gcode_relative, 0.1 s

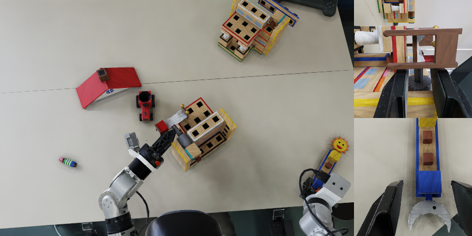R 148 -376 42, 55 -43 -72, -64 -77 -2, 52. L 297 8 127, 69 -72 4, -3 3 100, 22. Camera 69 12 950, 31 -2 -95, -8 -100 0

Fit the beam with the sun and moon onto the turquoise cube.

T1 G91 G1 X-0.3 Y0.4 Z0.5 A0.0 B0.0 C0.0 S51.5
T2 G91 G1 X0.0 Y0.0 Z0.0 A0.0 B0.0 C0.0 S23.2
